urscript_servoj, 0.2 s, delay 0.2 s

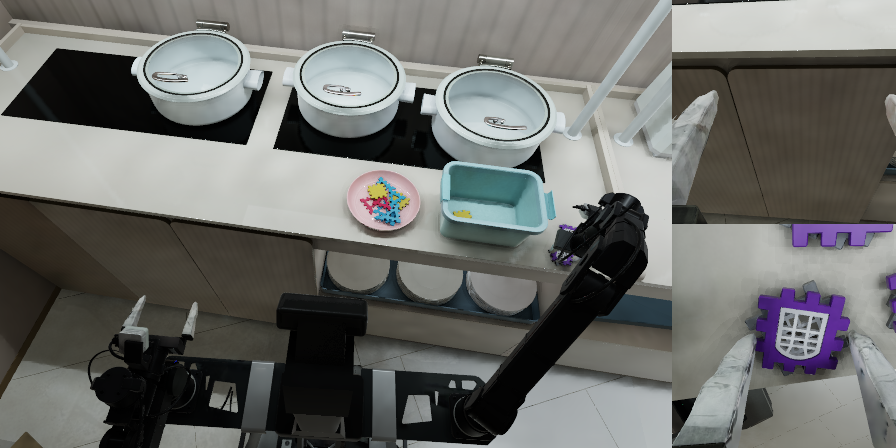R joints -35 130 -105 51 6 -16, 374 -571 20, 24 -5 -97, -30 -95 -2, 57. L joints -1 2 1 -1 -1 2, 134 330 112, 100 -1 -6, -1 -100 -6, 99. Camera -120 -27 894, 52 3 -85, 8 -100 1
servoj([-0.6182, 2.2690, -1.8392, 0.8940, 0.1064, -0.2853]) # right
rq_move(110) # right
servoj([-0.0117, 0.0342, 0.0188, -0.0126, -0.0149, 0.0403]) # left
rq_move(0) # left

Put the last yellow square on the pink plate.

servoj([-0.6174, 2.2516, -1.8608, 0.9207, 0.1036, -0.2849]) # right
